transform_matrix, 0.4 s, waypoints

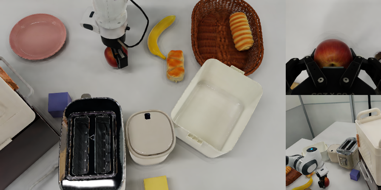R 547 -8 22, 0 0 -100, -87 -49 0, 77. Camera 1043 77 839, -40 1 -92, -3 100 3
matrix: 0.487 -0.873 -0.002 0.547 -0.873 -0.487 -0.003 -0.008 0.002 0.003 -1.000 0.022; gripper: 0.077

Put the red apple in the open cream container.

matrix: 0.569 -0.823 0.010 0.550 -0.823 -0.569 -0.009 -0.003 0.013 -0.003 -1.000 0.105; gripper: 0.036
